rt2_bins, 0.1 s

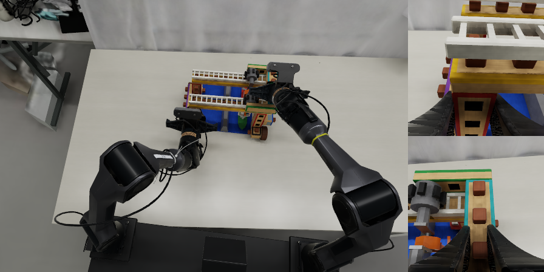R 463 -138 221, 71 2 -70, 4 -100 1, 15. L 409 103 110, 92 3 -40, 2 -100 -1, 31. Camera -38 35 950, 39 3 -92, 11 -99 2

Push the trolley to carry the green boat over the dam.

0 127 128 128 128 128 128 218 127 128 128 128 128 128 255
